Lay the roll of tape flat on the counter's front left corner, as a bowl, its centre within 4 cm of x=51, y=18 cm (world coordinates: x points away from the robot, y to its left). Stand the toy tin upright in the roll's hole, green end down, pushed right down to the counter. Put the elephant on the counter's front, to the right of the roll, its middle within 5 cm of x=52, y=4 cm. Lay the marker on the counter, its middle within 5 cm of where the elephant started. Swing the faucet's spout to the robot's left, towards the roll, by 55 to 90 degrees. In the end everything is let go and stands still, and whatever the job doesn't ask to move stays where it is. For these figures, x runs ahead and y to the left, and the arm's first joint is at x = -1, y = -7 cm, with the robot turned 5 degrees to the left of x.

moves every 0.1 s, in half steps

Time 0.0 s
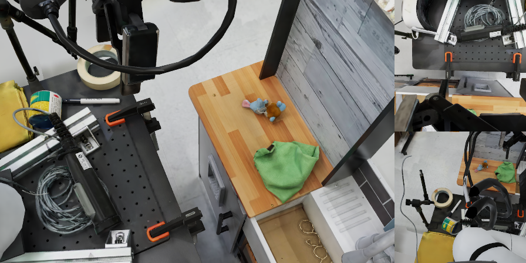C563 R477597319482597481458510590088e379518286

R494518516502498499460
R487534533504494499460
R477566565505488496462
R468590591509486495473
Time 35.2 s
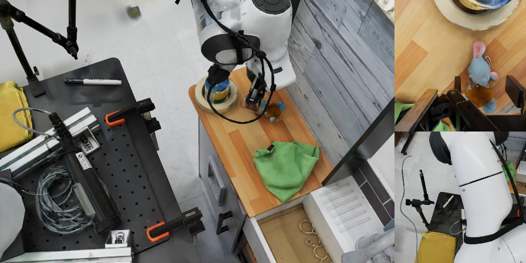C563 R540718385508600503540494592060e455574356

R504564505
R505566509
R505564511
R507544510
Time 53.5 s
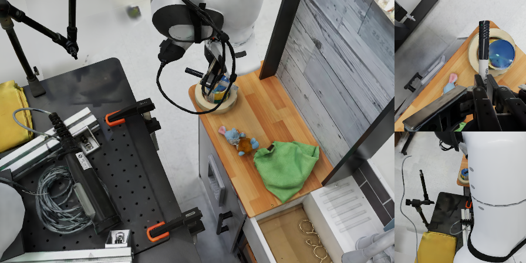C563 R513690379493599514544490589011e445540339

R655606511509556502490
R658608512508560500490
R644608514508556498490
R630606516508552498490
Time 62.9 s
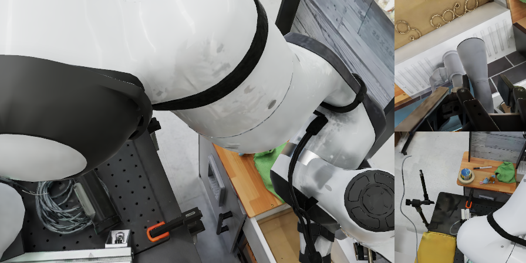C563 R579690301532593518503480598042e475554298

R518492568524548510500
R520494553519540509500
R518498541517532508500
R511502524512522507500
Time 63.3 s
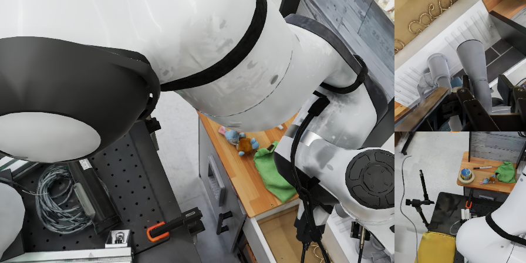C563 R582688308534592520521472594042e475555302

R504502513508514506500
R500502508506508507500
R498502507504504505500
R498500507504504505500
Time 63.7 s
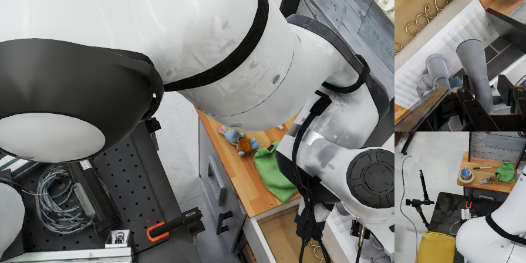C563 R583689309534592521524470593042e476555302

R496500507504504505500
R496500507504504505500
R496500507504504505500
R496500507504502505500
R496500507504502505500
R496500507
R496500507
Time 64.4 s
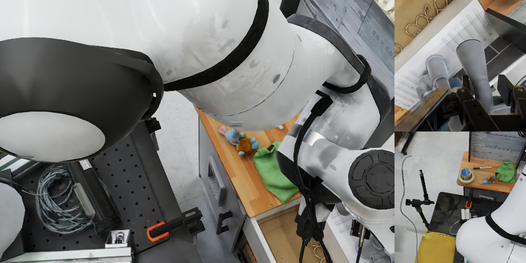C563 R583689309533592521524470592042e476555302

R496500507
R498500507
R497500505
hold
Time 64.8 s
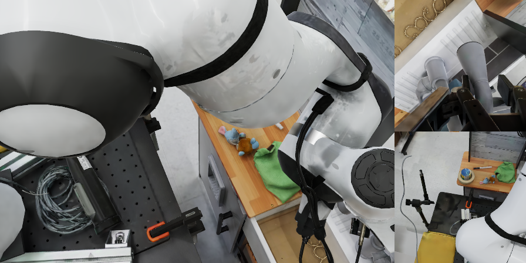C563 R583689310532592522525470592042e476555303

hold
hold
hold
R488478487500502500518
R478456473500502500518
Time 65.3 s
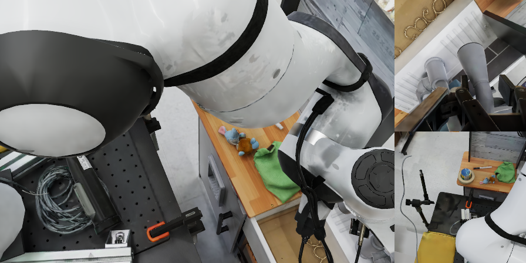C563 R583688309532592522526470592049e475554303

R459416460500500500516
R440380453500500500506
R423368452
R411370451
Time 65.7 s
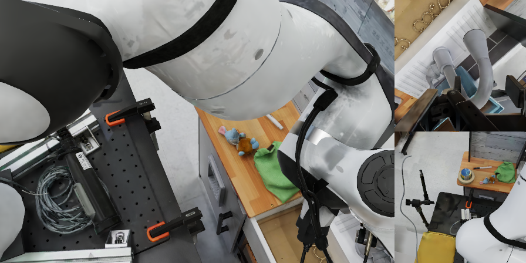C563 R580675303534592521527469591060e469546301

R409396460
R415422465499494504500
R433454476497492503500
R449476484497492503500
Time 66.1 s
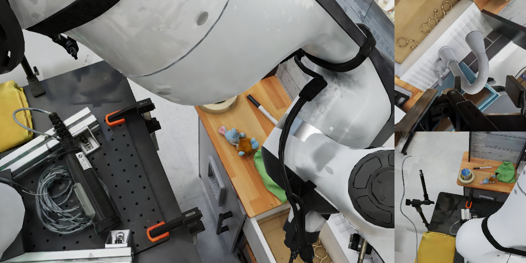C563 R573664298534591522529467590060e461536299

R462492490496492501500
R471498492496492501500
R475496493496492501500
R479494494496492501500
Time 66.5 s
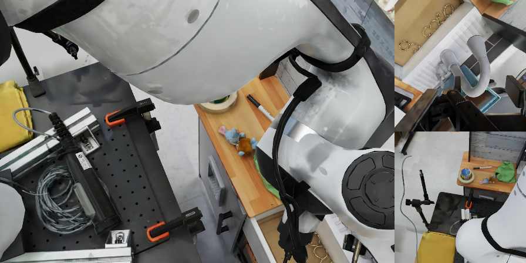C563 R571664298533592522529468590060e460535299

R481492493496492499500
R481492493496492499500
R481492493496492499500
R481492493496492499500
R481492493496492499500
R484492494496494499500
R488492495
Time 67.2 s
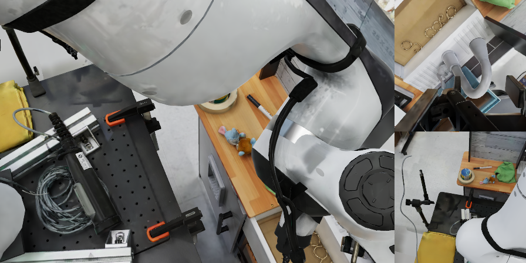C563 R569664298532592522526469591060e459534298

R495494497
hold
hold
hold
hold
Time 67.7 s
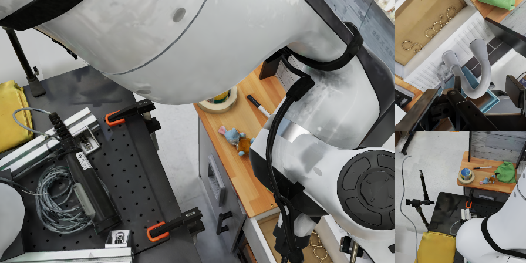C563 R568663298532592522526469592060e458533298

hold
hold
hold
hold
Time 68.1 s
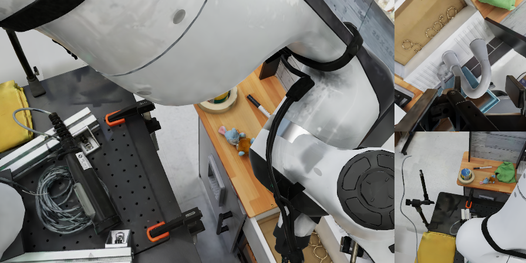C563 R568663297532592522525469592060e458533298

hold
hold
hold
hold
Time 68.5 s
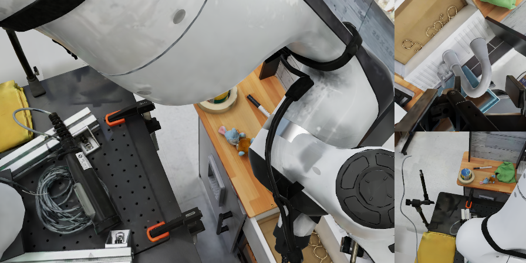C563 R569663297532592521525470592060e458533298

hold
hold
hold
hold
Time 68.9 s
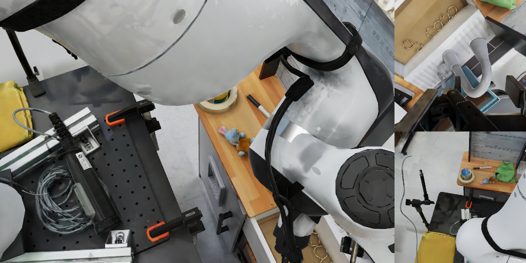C563 R569663297532592521525470592060e458533298

done
